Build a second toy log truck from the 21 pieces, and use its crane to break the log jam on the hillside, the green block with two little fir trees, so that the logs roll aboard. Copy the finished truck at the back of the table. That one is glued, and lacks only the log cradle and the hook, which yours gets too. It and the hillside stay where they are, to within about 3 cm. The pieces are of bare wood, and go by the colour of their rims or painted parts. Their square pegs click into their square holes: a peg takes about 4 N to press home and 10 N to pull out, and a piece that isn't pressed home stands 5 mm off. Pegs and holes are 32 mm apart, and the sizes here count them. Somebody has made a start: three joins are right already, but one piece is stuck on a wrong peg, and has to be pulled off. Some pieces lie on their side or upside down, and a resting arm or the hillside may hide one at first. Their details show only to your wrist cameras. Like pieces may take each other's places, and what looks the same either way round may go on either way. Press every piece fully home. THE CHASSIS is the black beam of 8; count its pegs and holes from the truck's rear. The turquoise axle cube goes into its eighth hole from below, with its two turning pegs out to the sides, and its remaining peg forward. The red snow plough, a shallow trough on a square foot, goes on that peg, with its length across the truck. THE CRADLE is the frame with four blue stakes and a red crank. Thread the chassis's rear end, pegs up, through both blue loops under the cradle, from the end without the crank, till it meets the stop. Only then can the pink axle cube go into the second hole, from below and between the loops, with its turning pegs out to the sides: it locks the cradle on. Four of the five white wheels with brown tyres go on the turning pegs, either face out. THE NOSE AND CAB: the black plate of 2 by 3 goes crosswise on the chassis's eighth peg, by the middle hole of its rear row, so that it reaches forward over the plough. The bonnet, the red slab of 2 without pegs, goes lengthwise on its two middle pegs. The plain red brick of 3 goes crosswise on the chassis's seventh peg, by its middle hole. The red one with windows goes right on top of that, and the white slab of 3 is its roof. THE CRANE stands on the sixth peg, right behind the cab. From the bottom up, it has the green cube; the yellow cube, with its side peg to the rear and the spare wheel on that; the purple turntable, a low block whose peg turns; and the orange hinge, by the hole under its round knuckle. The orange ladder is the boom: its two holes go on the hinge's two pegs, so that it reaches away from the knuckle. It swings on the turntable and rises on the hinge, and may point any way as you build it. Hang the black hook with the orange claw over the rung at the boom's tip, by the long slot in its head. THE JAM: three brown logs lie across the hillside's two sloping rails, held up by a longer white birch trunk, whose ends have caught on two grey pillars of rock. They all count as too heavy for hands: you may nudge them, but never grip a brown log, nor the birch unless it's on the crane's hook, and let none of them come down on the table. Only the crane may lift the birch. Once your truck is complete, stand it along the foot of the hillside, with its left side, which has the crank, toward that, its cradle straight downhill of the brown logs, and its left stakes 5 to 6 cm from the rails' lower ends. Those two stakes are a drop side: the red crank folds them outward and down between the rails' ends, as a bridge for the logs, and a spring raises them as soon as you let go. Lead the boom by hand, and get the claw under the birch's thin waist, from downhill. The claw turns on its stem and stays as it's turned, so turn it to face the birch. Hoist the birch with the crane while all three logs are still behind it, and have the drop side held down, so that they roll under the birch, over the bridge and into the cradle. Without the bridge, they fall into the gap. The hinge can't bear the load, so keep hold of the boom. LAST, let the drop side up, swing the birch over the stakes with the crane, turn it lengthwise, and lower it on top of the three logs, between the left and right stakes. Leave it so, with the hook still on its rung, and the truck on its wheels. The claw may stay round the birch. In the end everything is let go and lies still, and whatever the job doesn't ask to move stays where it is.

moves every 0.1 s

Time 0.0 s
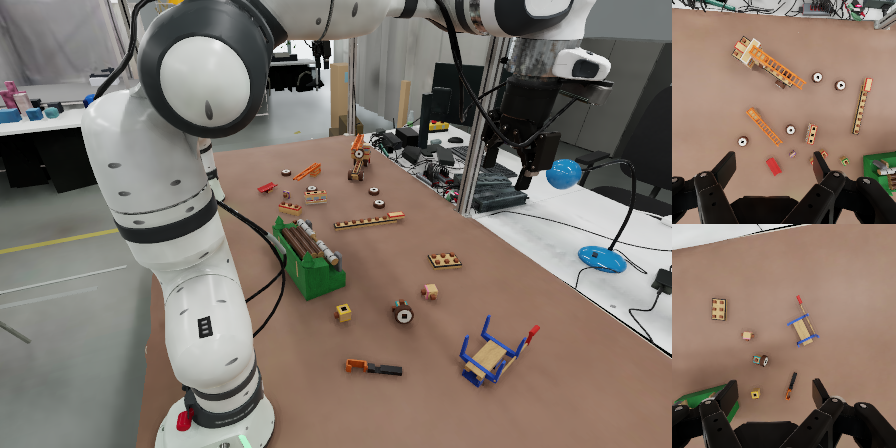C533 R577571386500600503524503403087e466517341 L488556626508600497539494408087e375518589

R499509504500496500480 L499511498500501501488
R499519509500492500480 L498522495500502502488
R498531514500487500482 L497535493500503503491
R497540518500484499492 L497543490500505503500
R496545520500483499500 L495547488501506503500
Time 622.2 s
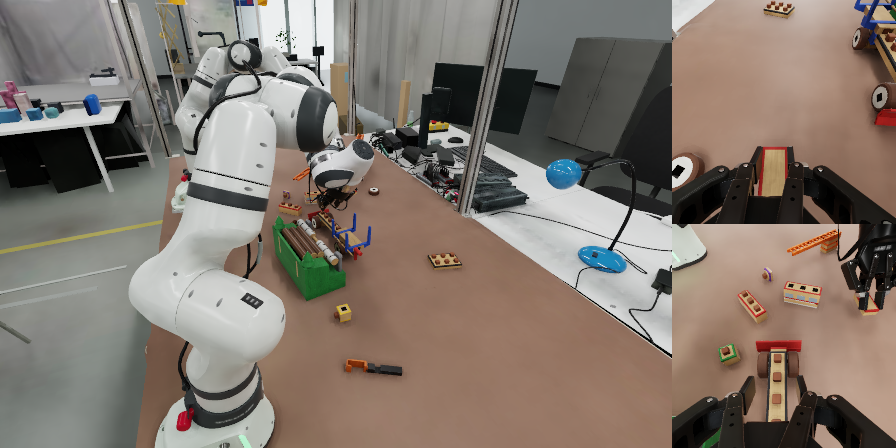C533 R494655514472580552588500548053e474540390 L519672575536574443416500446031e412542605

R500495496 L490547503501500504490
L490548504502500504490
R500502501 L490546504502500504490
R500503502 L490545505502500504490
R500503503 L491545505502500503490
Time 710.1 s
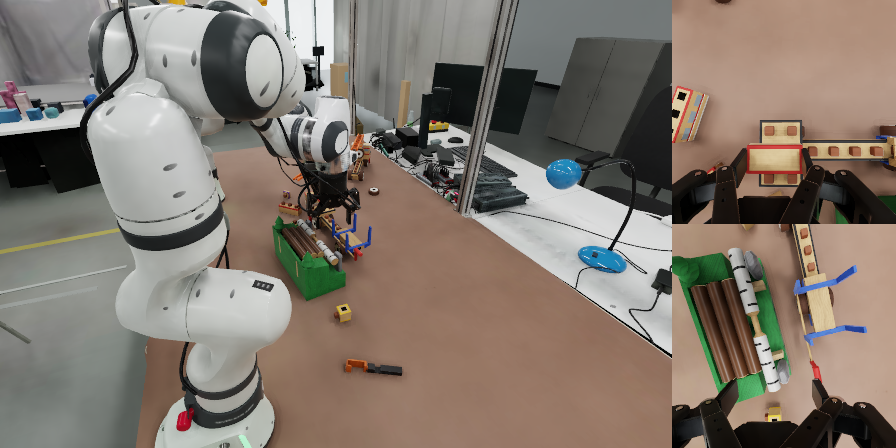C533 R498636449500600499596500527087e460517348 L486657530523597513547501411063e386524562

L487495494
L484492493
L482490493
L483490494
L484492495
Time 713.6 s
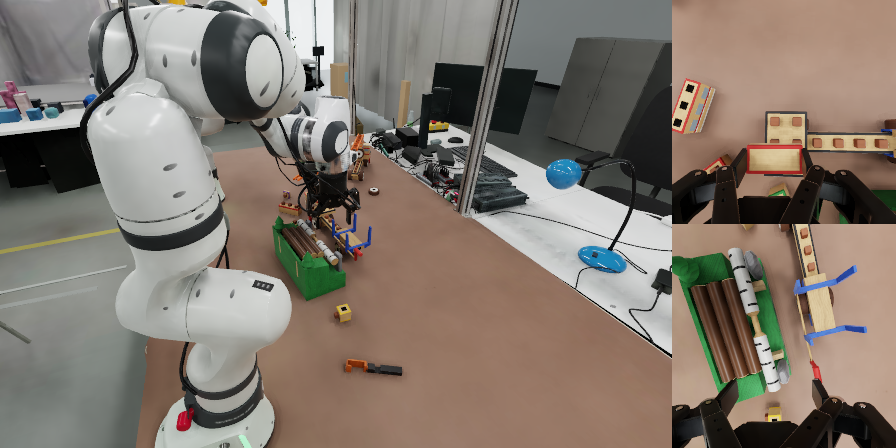C533 R498636449500600499596500527087e460517348 L483656530521597515548503412063e384523563

L513512495
L513512495
L513511495
L513511495
L513510495
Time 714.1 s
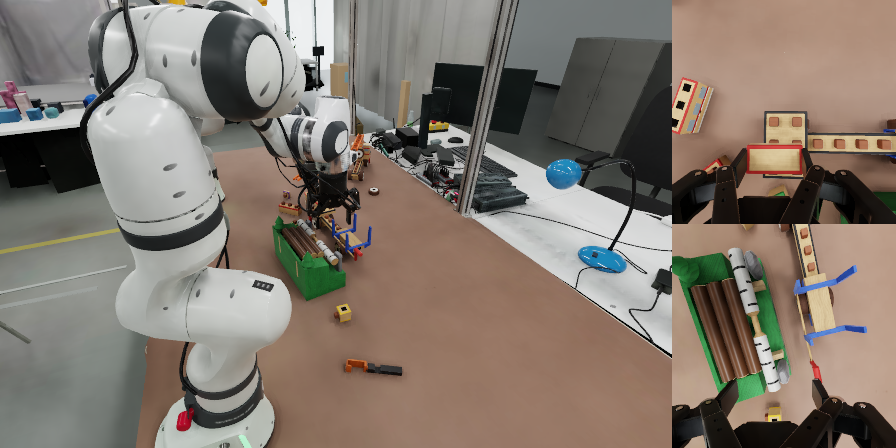C533 R498636449500600499596500527087e460517348 L483658530521597515548503412063e385524562

L513509495
L513508495
L513507495
L511506497
L508505498
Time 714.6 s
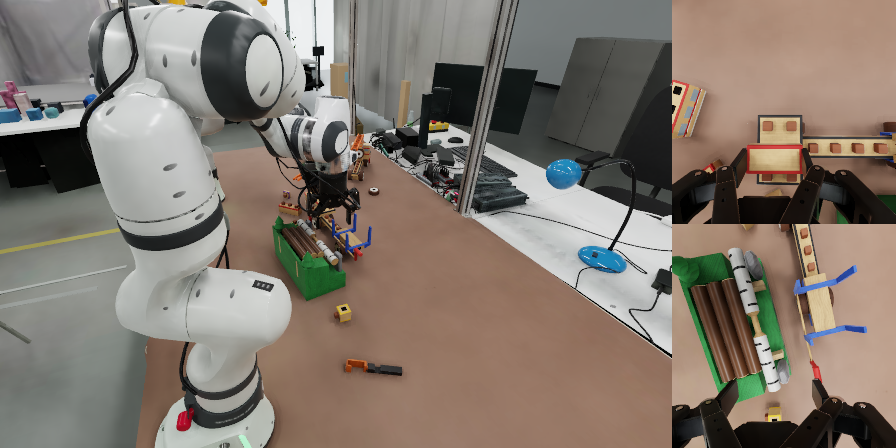C533 R498636449500600499596500527087e460517348 L486660529521597513547502412063e387525560

L504503499
L502501499
hold
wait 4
L499501499
L499502499
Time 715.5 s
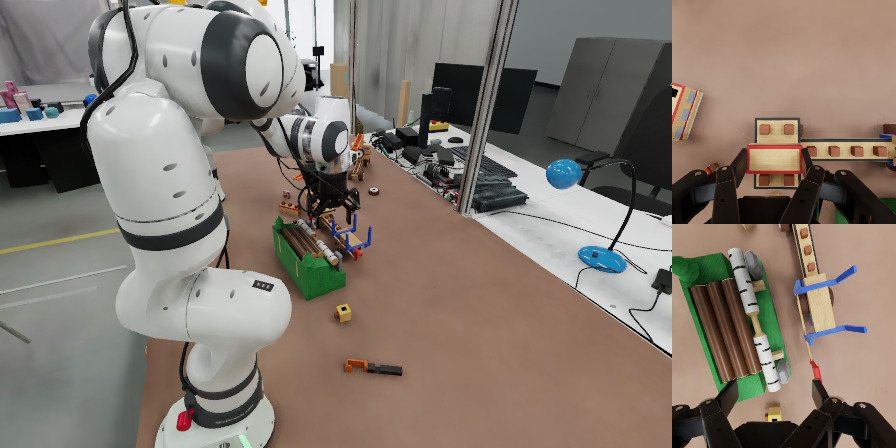C533 R498636449500600499596500527087e460517348 L487660529521597513547501411063e388525560

L499503500
L499504500
L499505501
L499505501
L499505500
L499505500
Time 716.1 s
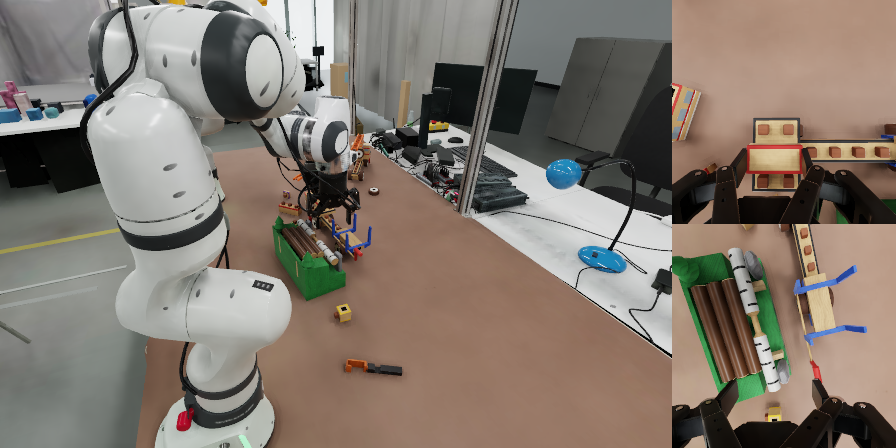C533 R498636449500600499596500527087e460517348 L487662528522597513546501411063e389526559

L499505500
L499505500
L499504500
L499502500
L498502500
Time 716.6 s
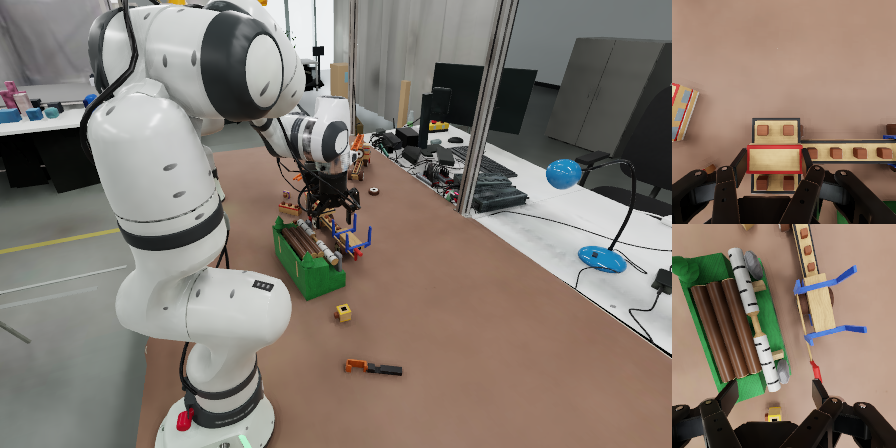C533 R498636449500600499596500527087e460517348 L487663528522597513546501411063e389526558

L498502500
L498502500
L498502500
L498502500
L498502501
L498502501
L498502501
L498502501
L498502501
L498501501
L498504501501500501490
L497507501
L497507501
L496510502502500502490
L495512502503500502490
L495515502503500503490
L494517503504500503490
L494516503503499503490
L495513503503499502490
L494513504503499503490
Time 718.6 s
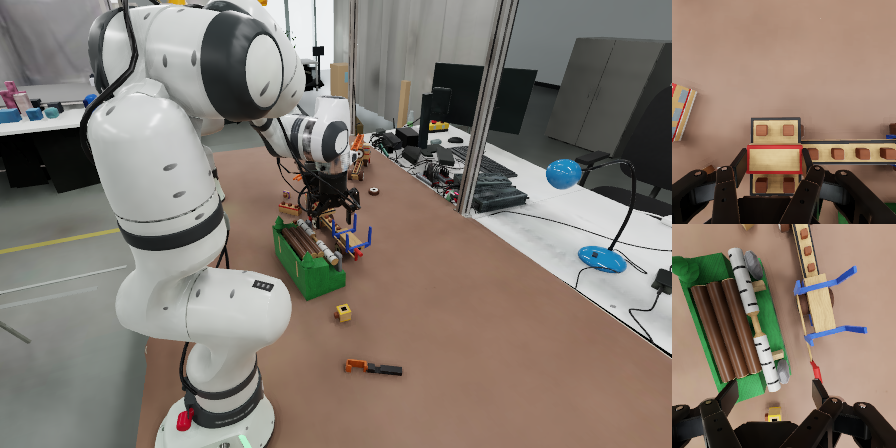C533 R498636449500600499596500527087e460517348 L487664528521597513546502411063e390527557

L494513504503499503490
L494513504503499503490
L494513504503499503490
L494513504503499503490
L493513505503499503490
L493513505503499503490
L493513505503499503490
L493513505503499503490
L493513505503499503490
L493513505503499503490
L493513505503499503490
L493513505503499503490
L496506502503499503524
L499500500503499503524
L499500500503499503525
L501498499503499502517
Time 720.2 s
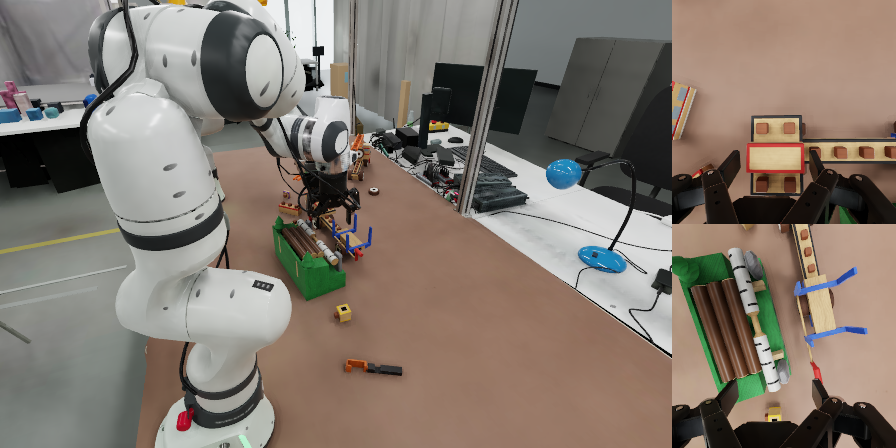C533 R498636449500600499596500527087e460517348 L486665528520597514546503411084e390527557

L501492499502499501508
L500487500
L499480499
L496474499
L493465497
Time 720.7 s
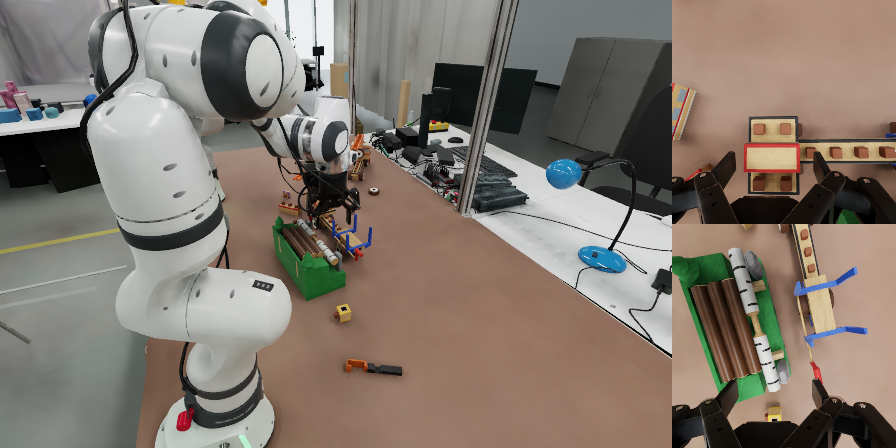C533 R498636449500600499596500527087e460517348 L487664527520597514546503411088e390527557

L491457496
L490455497
L489456498
L491466501
L493477504503499500500
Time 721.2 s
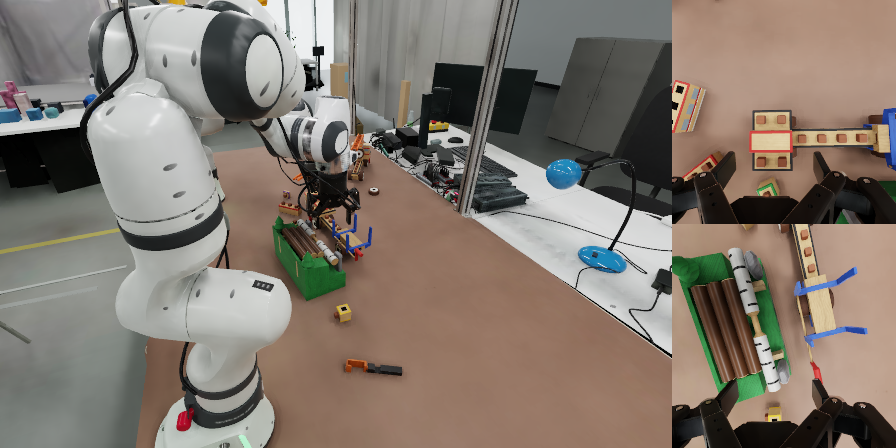C533 R498636449500600499596500527087e460517348 L485653524519597513546503411088e385524562

L495485505503499500500
L495489506504499500500
L495490506504499500500
L496490506503499500500
L496490506503498500500
L496490506503498500500
L496490506503498500500
L496490505503498500500
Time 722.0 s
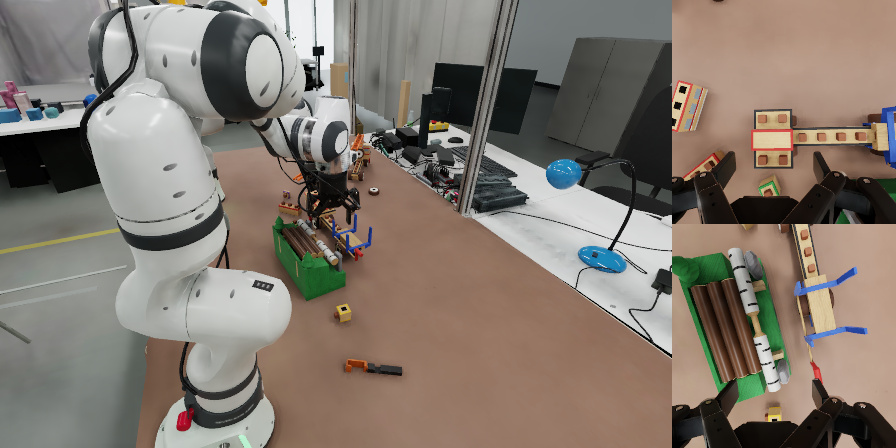C533 R498636449500600499596500527087e460517348 L485652524519597513546503411088e385523562

L496490505503498500500
L497490504
L498490503
L498491503
L499492502
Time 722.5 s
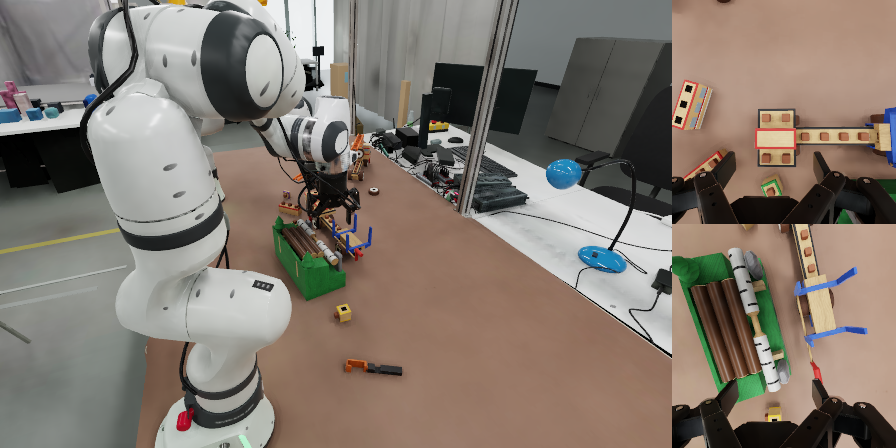C533 R498636449500600499596500527087e460517348 L484651525519597515546504412088e384523563

L499494502
L500495503
L500495503
L500495503
L500495502
L500495502
L500495502
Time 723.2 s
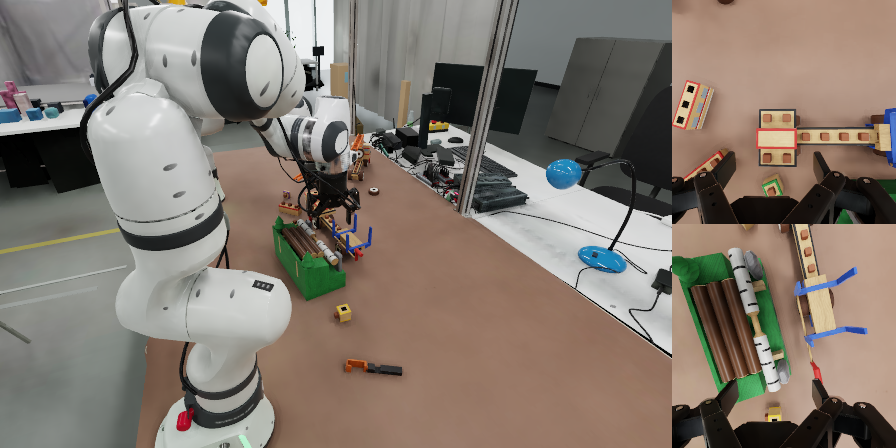C533 R498636449500600499596500527087e460517348 L484650525519597515547505412088e384523563

L500496502
L500496501
L500497501
L500497501
L500497501
L500497501
L500497501
L500497501
L500497501
L500498501
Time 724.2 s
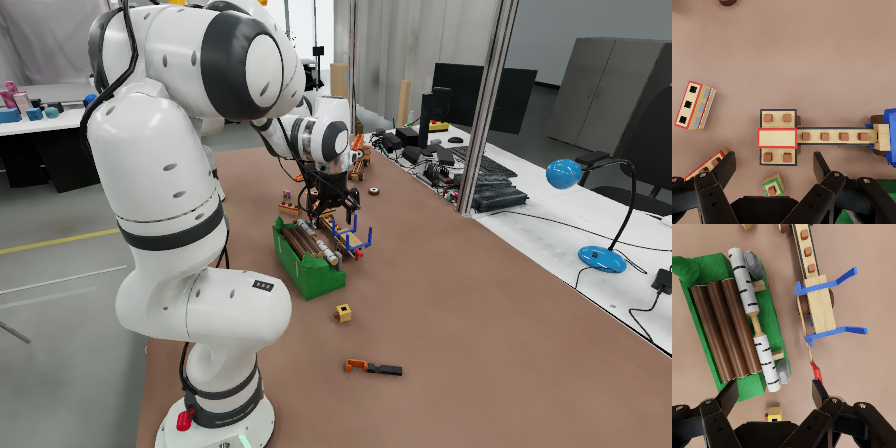C533 R498636449500600499596500527087e460517348 L484650525519597516547505412088e383522563

hold
hold
hold
hold
R501492497500496500469 L502503508499501503468
R502483493500493500469 L503505514497502507468
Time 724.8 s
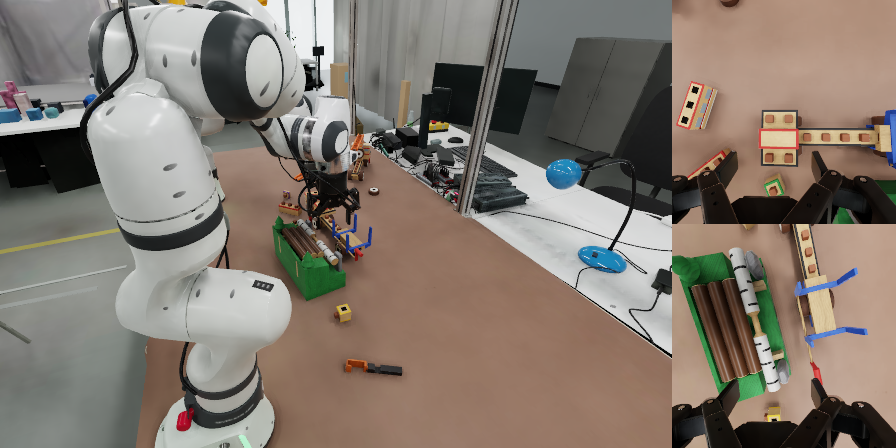C533 R499636449500600499596500528080e460516348 L484649526518597516547506412079e384523564

R503477486500485500471 L507509526494504513472
R505472479501480500481 L510512534491505518482
R506474473501476500491 L514515540490506521492
R507479469501475499500 L516518540489507522500
R507486467501474499500 L517521537489507523500
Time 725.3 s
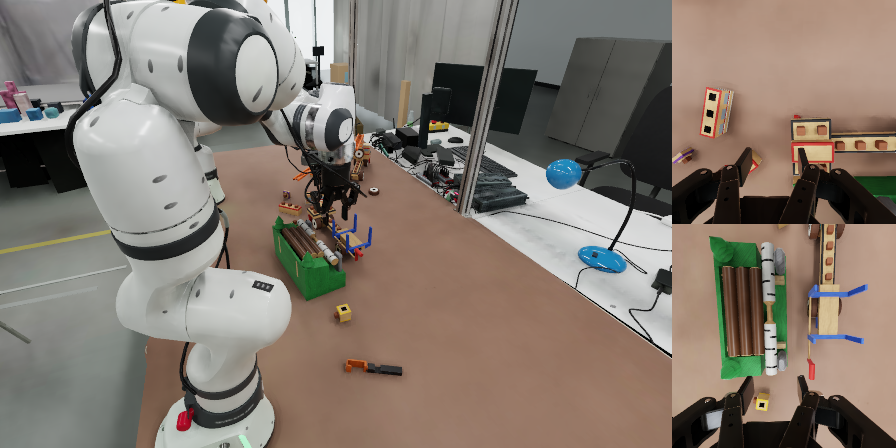C533 R500628444499600499586502552056e459516342 L485651542496600508542509409056e389524566

R506493465501473499500 L518523533488507523500
R505498465501472499500 L520524531488508523500
R505501465501472498500 L521524531488508523500
R504504465501473498500 L522525531487507523500
R503507465501473498500 L523525531486507523500
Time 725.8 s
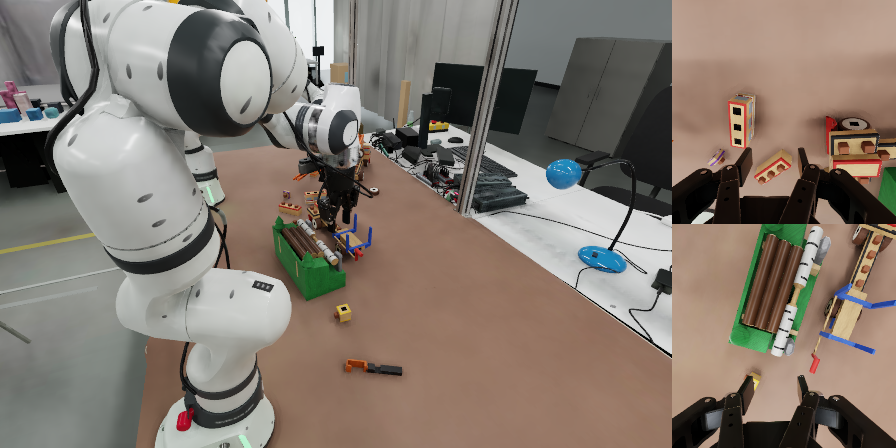C533 R503628435499600498563502577056e459516334 L488655559467594499533510406056e405534566

R503510466501473499500 L524526531486507522500
R504512468502472499500 L525526531485507522500
R504515469503472499500 L525527531485507522500
R504518471503472499500 L526527532484506522500
R503521472504472498500 L525527526485505519500
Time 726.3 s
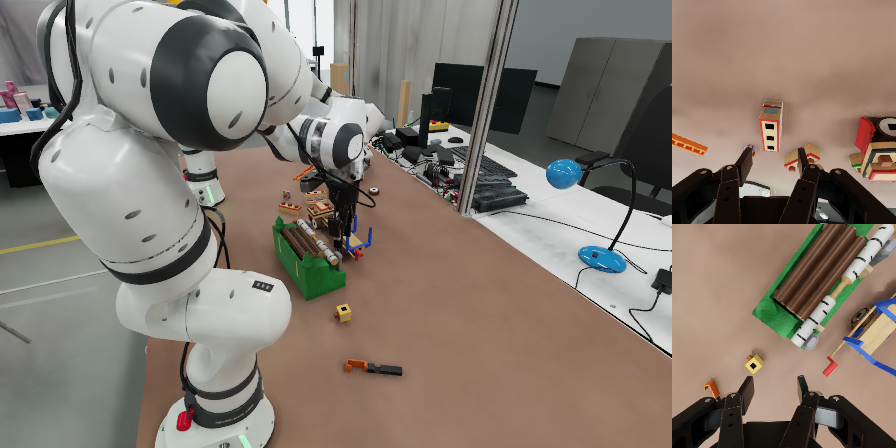C533 R505633425498600497534504594056e460516328 L491659575441580492524509403056e424553572

R502523473504472498500 L524526520486504515500
R502527473504472499500 L521523511488504511500
R501529473504472499500 L518520505489503507500
R501532474504472499500 L516516499491503503500
R500535475504472499500 L513513495491502501500
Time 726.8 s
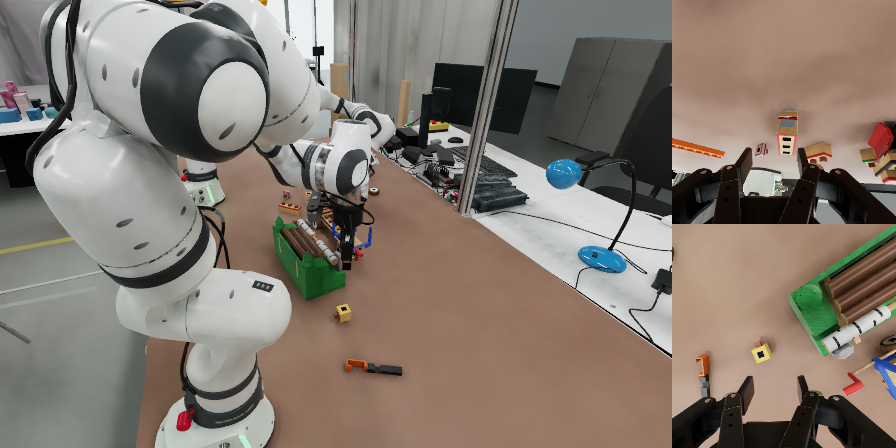C533 R508642417499600497504503600056e461516326 L494663582430571491521507402056e435573578

R499537477503474499500 L511511494492501499500
R498536480503477499500 L508510494492500499500
R498534484503480499500 L507509494492500499500
R498525491503486499500 L505510495492500499500
R498521494502489499500 L505510495492499499500
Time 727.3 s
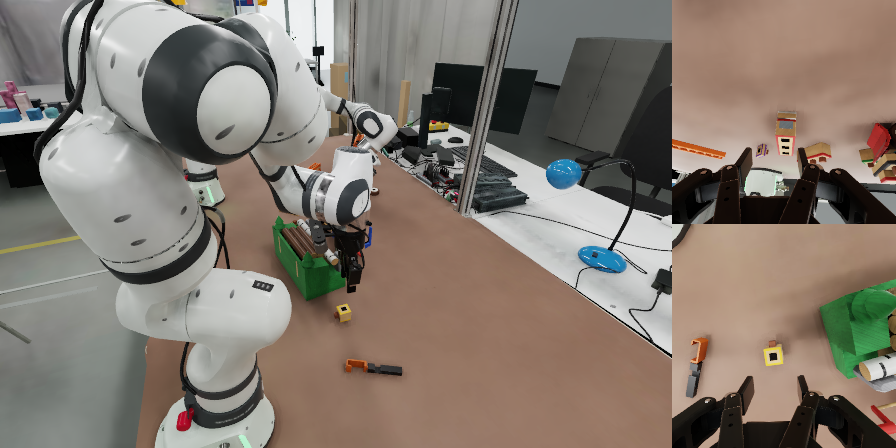C533 R508654408499600498477502597056e463516327 L496663581430571492519507402056e436577579

R498519497502491499500 L504511495492499499500
R498518498502493499500 L504511495492499499500
R497517498502494499500 L504511495492499499500
R497516498502495499500 L504511495492499499500
R497512499502496499500 L504511495492499499500
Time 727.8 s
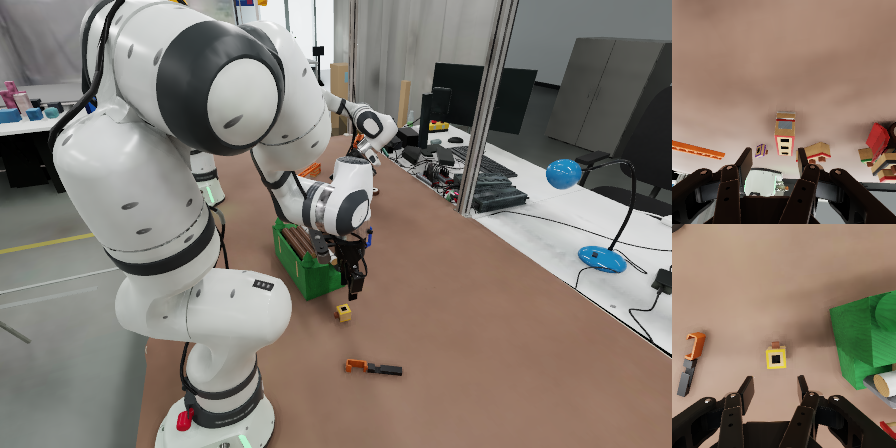C533 R509659407500600498470502595056e464516331 L496663581430571490519506402056e436577579

R496511499502496499500 L504511496493500499500
R496511499502496500500 L504508498495500499500
R496512498502496500500 L504505498497500499500
R496511499502496500500 L503502497
R495508500503497500500 L503501497
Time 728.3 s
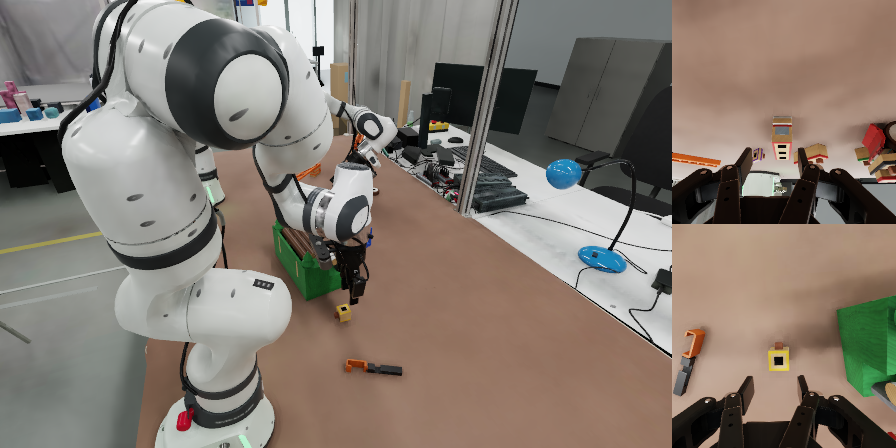C533 R510662406500600497467502594056e465516334 L496665581430570486520501402056e436579581

R495505501503498500500 L502500497
R494504501 L502501498
R494503501 L501501498
R494503501 L501501498
R494503501 L501501498
R494503501 L501501498
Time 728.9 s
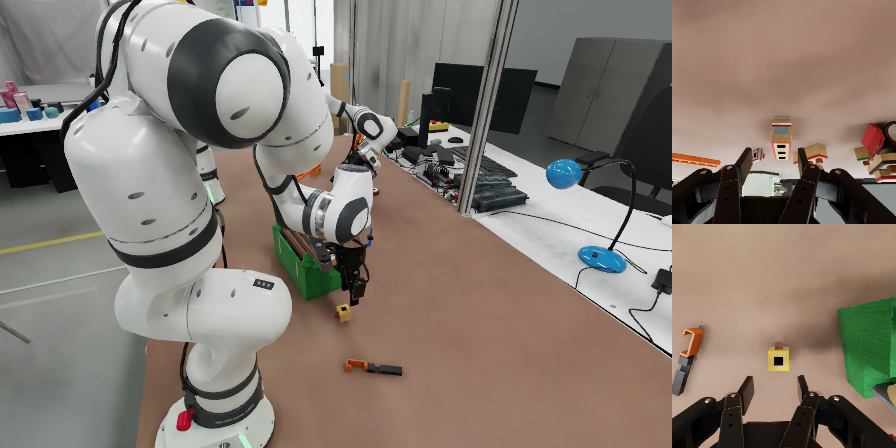C533 R510663406500600498466502594056e465516334 L497665581430571486520501402056e436579581

R494502501 L501501498
R495501501 L501501498
R497499501 L501501498
R499498501
R499498501
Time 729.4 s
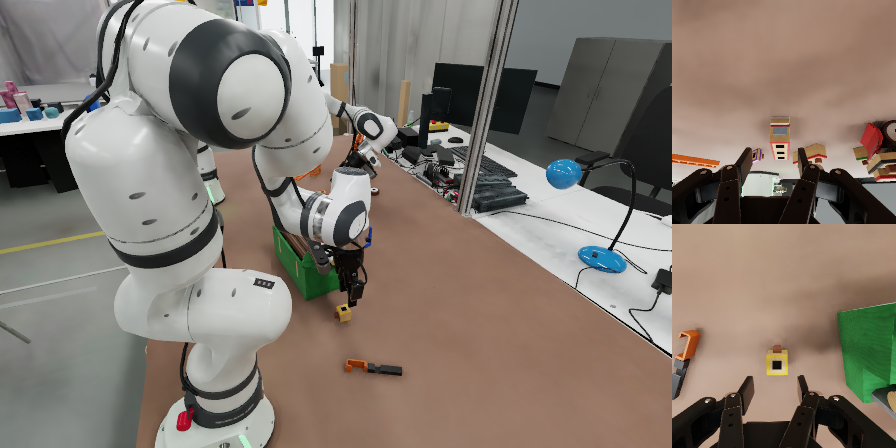C533 R508664406500600499465501594056e465516334 L497665580431571486520500402056e436579581

R499498501
R499498501
R499498501
R499498500
R499498500
R499498500
R499498500
R499498500 L494507499
R499498500 L488513497
R499498500 L482518495
R499498500 L477517494
L477510494
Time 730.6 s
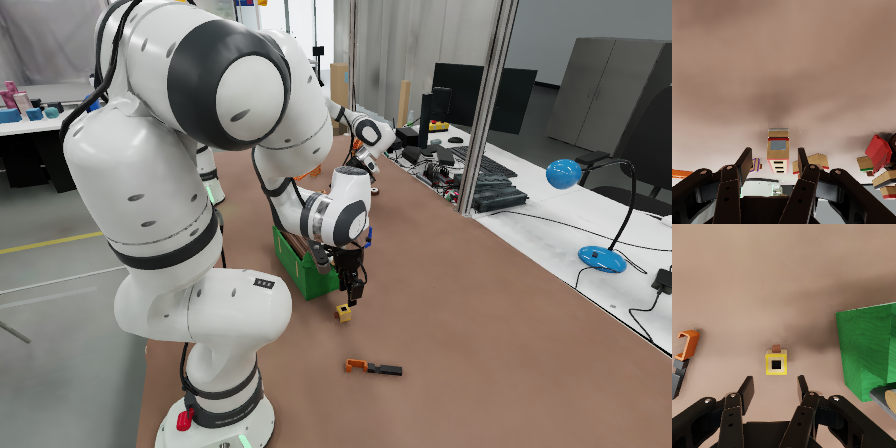C533 R508664407500600500465500594056e465516334 L495673579431571486520500402056e436578580

L478504495
L480500496
L481499497
L483498498
L483498498
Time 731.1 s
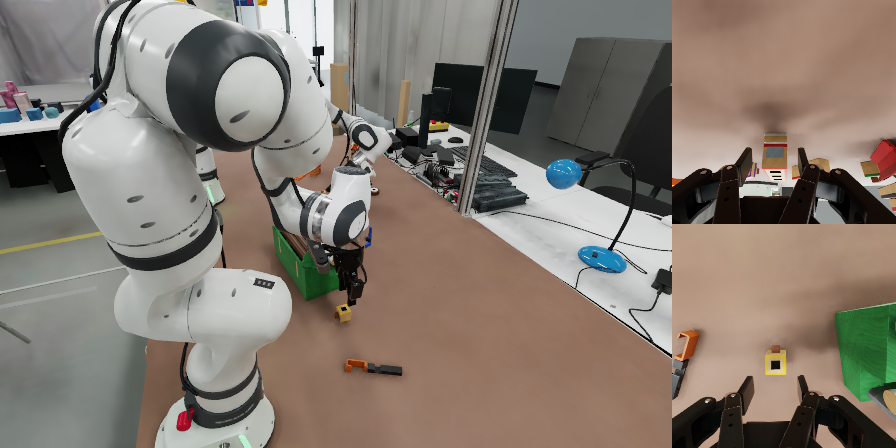C533 R508663407500600501465499594056e465516333 L491676578431571486520500402056e435575578

L483498498
L484498498
L485498498
L486497499
L487496499
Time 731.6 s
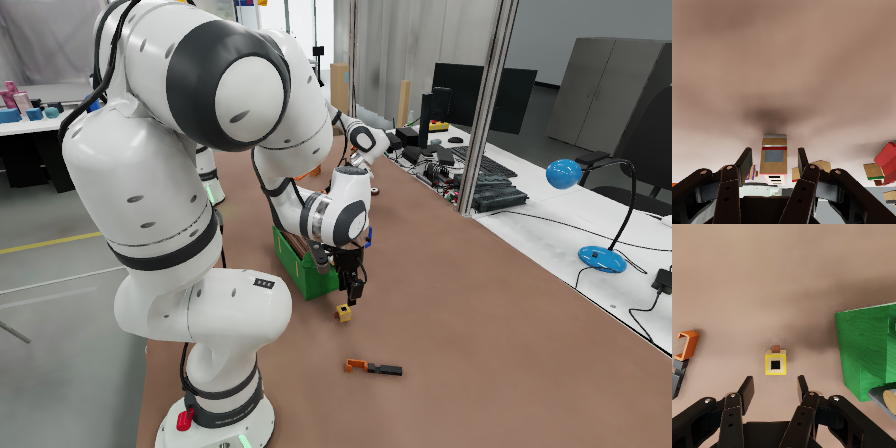C533 R508663407500600501465499594056e465516333 L489678577431571486520500402056e435573577

L489495499
L490494500
L491493500
L491493500
L491493500
L491494500
L491494500
L491494500
L491494500
L491494500
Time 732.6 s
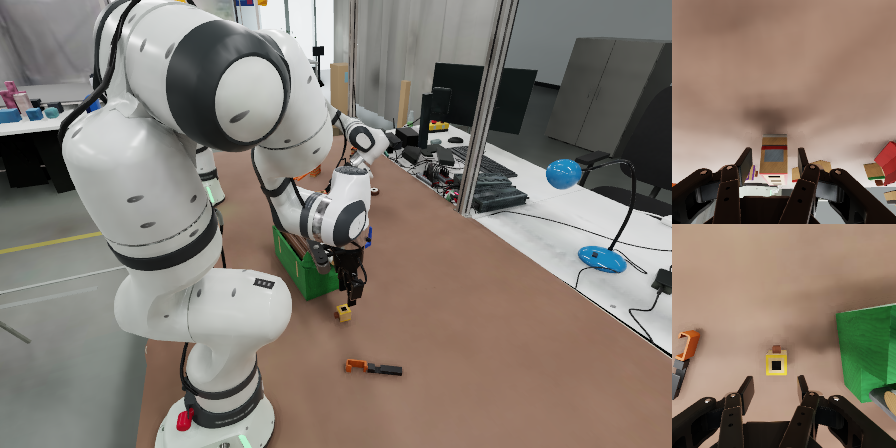C533 R508664407500600500465500594056e465516333 L489677577431571486520500402056e434572577

L491494500
L490497501
L491500502
L492503503
L493505503
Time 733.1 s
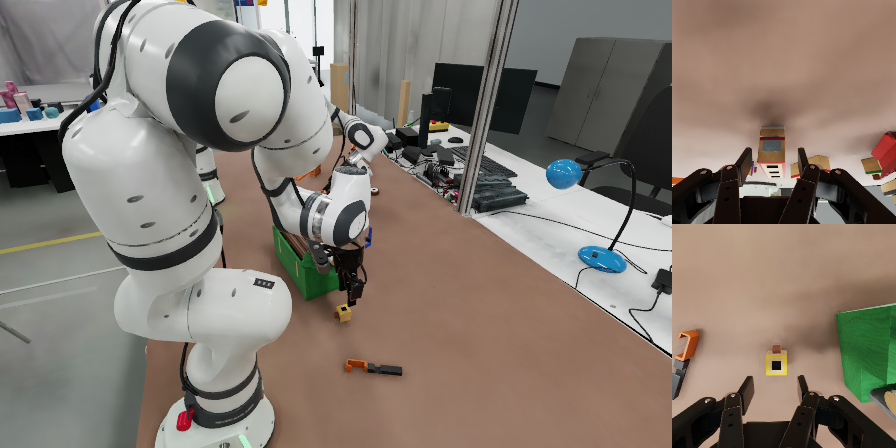C533 R508664407500600500465500594056e465516333 L488675576432572485520499402056e433569577

L494505503
L494504503
L494504503
L495504503
L495504503
L495504503
L495504503
L495504503
L495504503
L497503503
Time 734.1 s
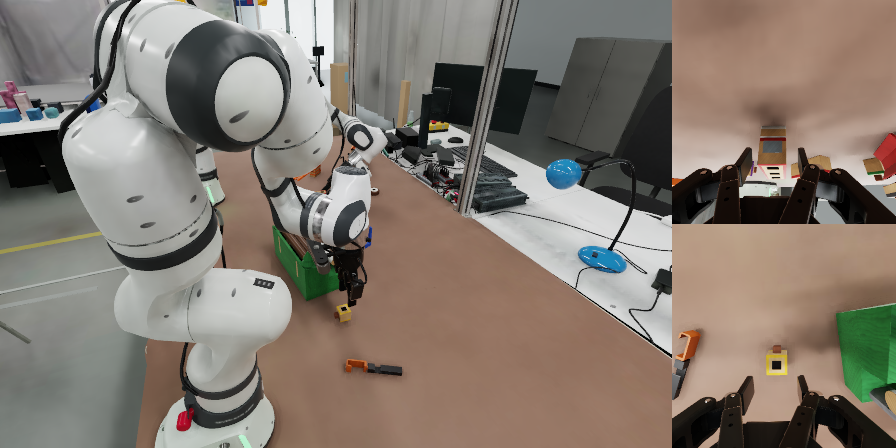C533 R508664406500600500465500594056e465516333 L487676577431571485520499402056e433569577

L498502503
L500501503
L500501503
L500501503
L500501503
L500501503
L500501503
L500501503
L500501502
L500501502
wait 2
R499508500
R499516500
R499524499
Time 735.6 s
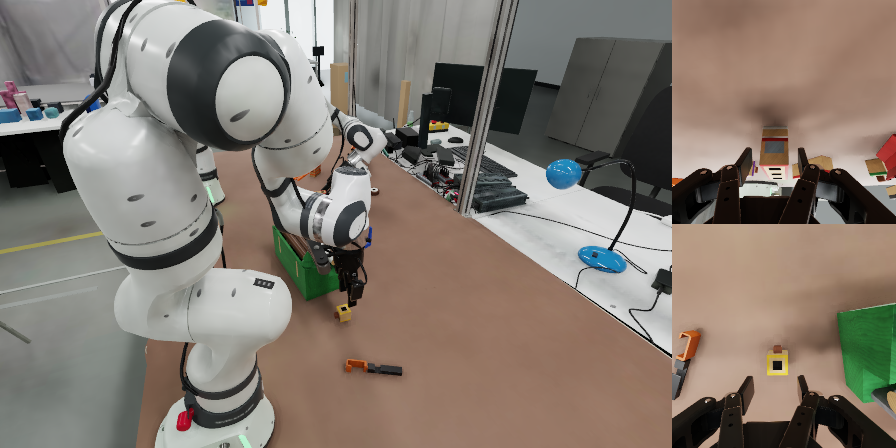C533 R508664406500600500466500594056e465516335 L486676577431571486520500402056e433569577

R499528500
R498527501
R498525501
R499522501
R499519501
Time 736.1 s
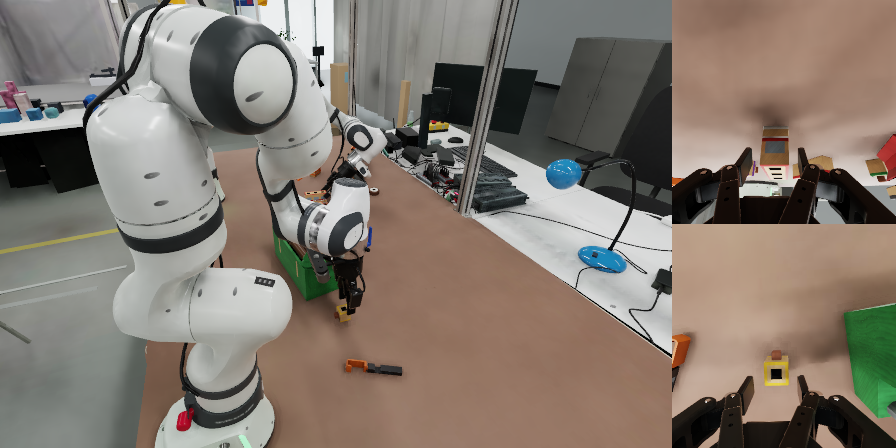C533 R508671406500600499466501594056e466517344 L486676577431571486520500402056e433569576

R500515500
R500514500
R500514500501499499500
R500512501
R500512500
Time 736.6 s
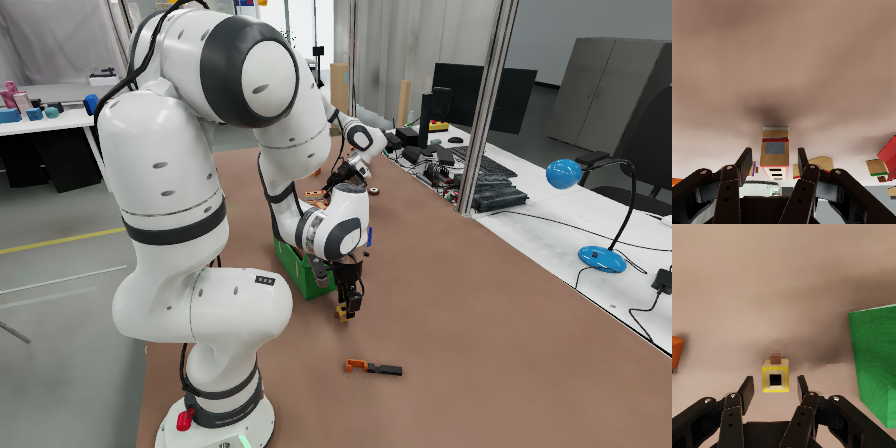C533 R507674406499600498467501594056e466517348 L486676577431571486520500402056e433569576

R501511501
R501509501
R501508501
R502506501
R502505501
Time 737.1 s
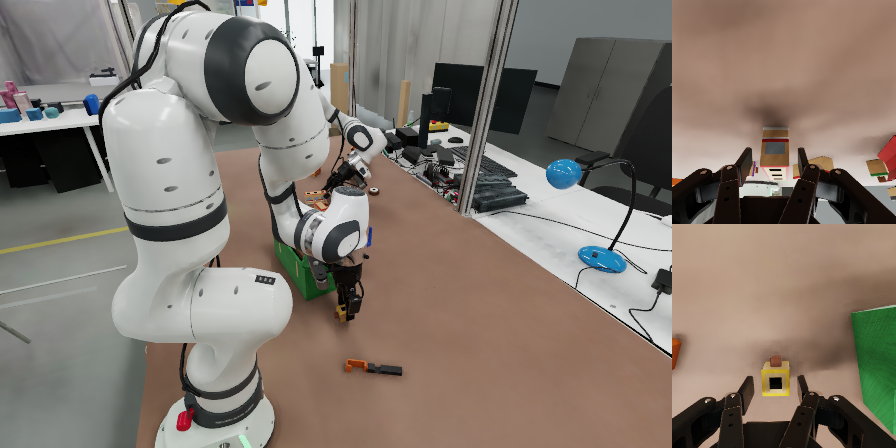C533 R507676406499600498467502594056e466518351 L486676577431571486520500402056e433569576

R501504501
R501504502
R501504502
R501504502
R501504502
R501504502
R501504500
R501504499
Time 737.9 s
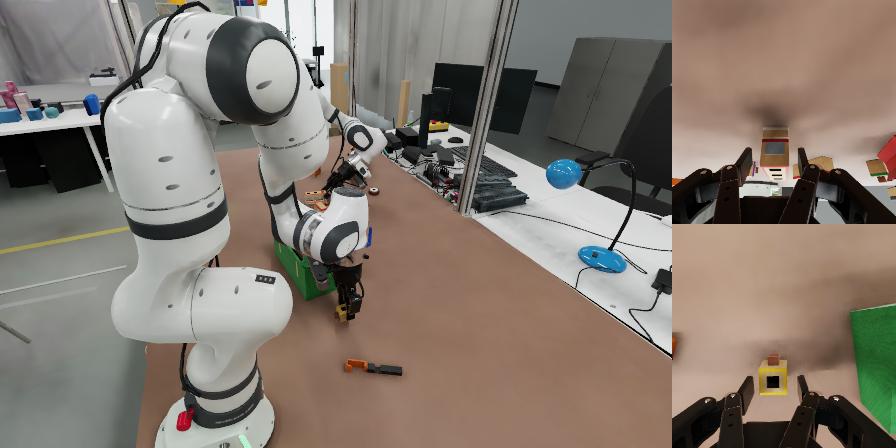C533 R508676406500600499466501594056e465518352 L486676577431571486520500402056e433569576

R500503498
R500502498
hold
hold
R499500499501500501460 L500500500500501501460
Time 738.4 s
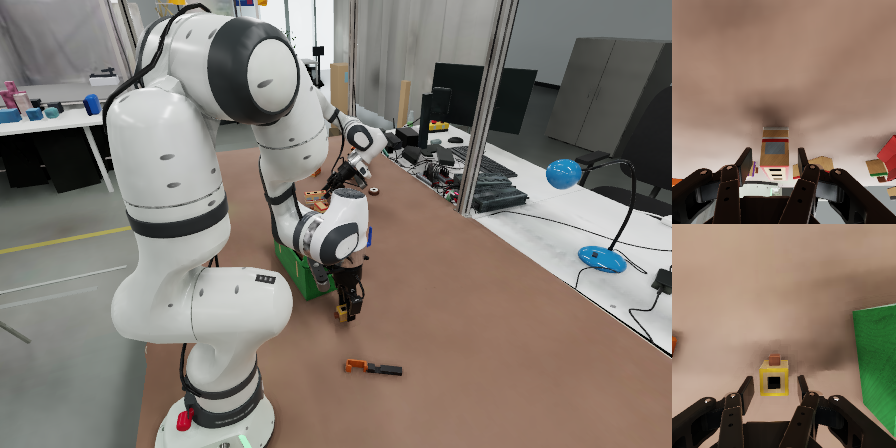C533 R508677406500600499466501594055e465518353 L487676577431571486520500402054e433569576

R499500499501500501460 L500500500500501501460
R499500499501500500460 L499500500500501501460
R499500499500500500460 L499499500500500501460
R499500499500500500467 L498498500500500501468
R498500499500500500469 L498498500500500501468
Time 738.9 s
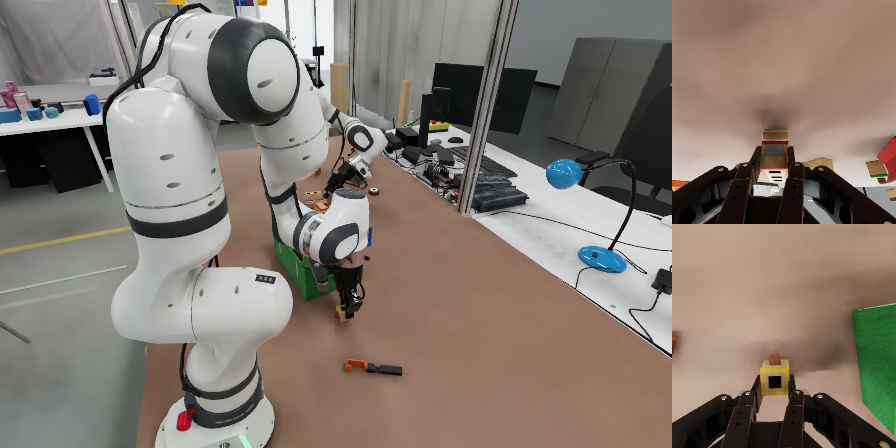C533 R508677406500600500466500594032e465518353 L487677577431571486519500402032e433570576

R498500499500500500469 L498498500500500501468
R498500499500500500469 L498498500
L498498500
L498498500
L498498500
L498498500
R498497499 L498495500
R498494499 L498492500
R498487499 L499485500
R498480499 L499479500
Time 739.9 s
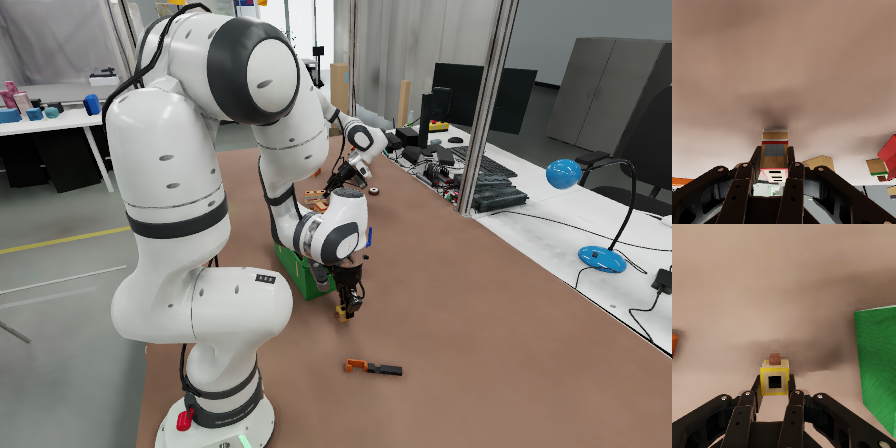C533 R508677406501600499464501593032e465518353 L487676577430570486519500402032e433570576

R498469499 L499466500
R499461499501503502490 L499454500
R500461498502503502490 L499460500
R501465499502503502490 L498471499
R501472499 L497484499
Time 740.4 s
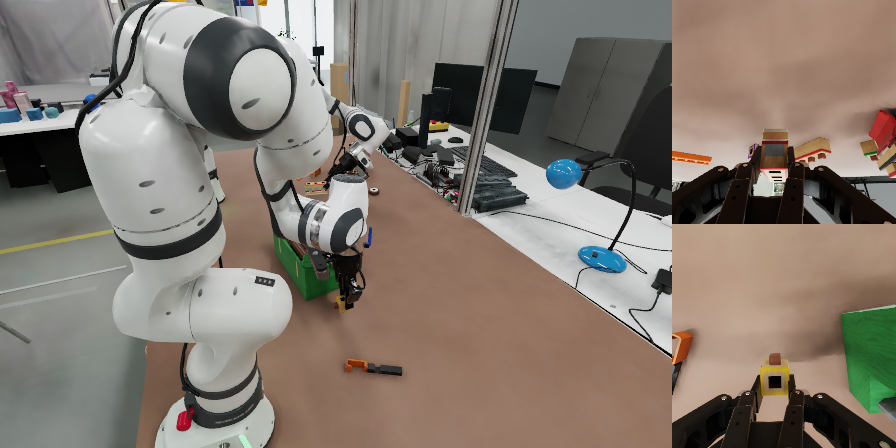C533 R508667407500600500465500594032e466516339 L488665578431571487518500402032e432565577

R500478498 L495492498
R501481497 L495495498
R501482496 L495496498
R502483496 L495496498
R503485496 L495496498
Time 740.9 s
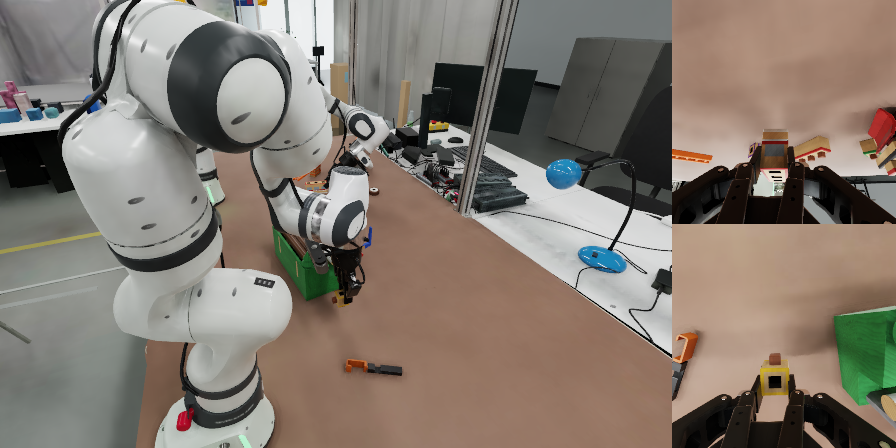C533 R507664407500600501465499594032e465516333 L488665578431571487518500402032e431565577

R504488496 L495496498
R504490496 L495496498
R504492496 L495496499
R504492496 L495496499
R504492496 L496496498
